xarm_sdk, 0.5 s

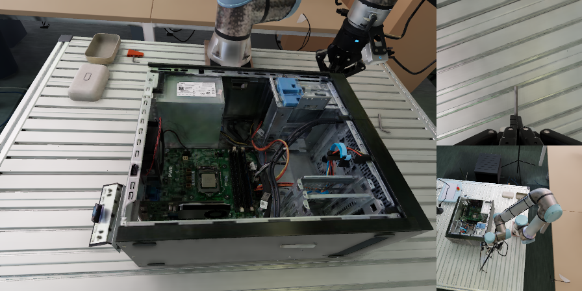R -249 219 84, 0 0 -100, -94 35 0, 2. Camera 129 734 483, -12 -59 -80, -99 6 10
arm.set_servo_cartesian([-249.3, 218.9, 84.3, 180.0, -0.3, -110.4])
arm.set_gripper_position(22)

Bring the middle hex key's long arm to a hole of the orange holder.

arm.set_servo_cartesian([-157.6, 233.8, 183.8, 179.9, 0.0, -103.8])
arm.set_gripper_position(0)
